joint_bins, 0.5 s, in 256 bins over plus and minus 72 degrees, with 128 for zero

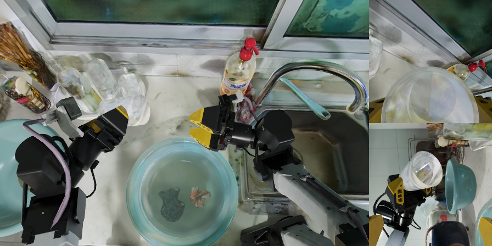R joints 0 78 28 47 -60 89, 325 -82 227, 50 87 -2, -2 -1 -100, 93. L joints -6 75 54 2 34 -39, 391 94 275, 73 -63 -27, -27 -63 73, 66. Camera 140 3 768, 34 -11 -93, -31 -95 0

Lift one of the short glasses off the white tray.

128 128 128 128 128 128 255 124 142 100 211 132 73 163
